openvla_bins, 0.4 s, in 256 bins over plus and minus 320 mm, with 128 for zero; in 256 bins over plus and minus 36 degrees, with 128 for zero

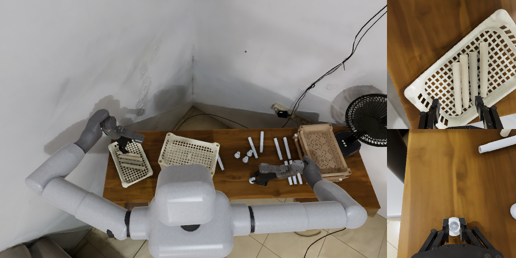R 318 267 1233, -71 34 61, -4 -89 45, 16. L -341 92 1217, 16 48 86, -16 88 -46, 55. Camera 1246, 1 -46 -89

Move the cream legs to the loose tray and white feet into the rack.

128 128 128 128 129 126 0 128 128 128 128 128 128 196
